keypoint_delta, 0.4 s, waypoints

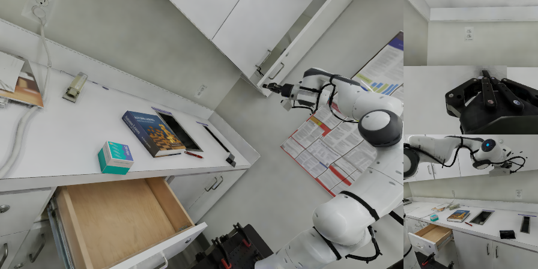R 405 -101 1215, -65 37 66, -71 0 -70, 1. Camera 401, 22 29 93, 80 -60 0

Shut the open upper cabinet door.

R449495536505502503499502497
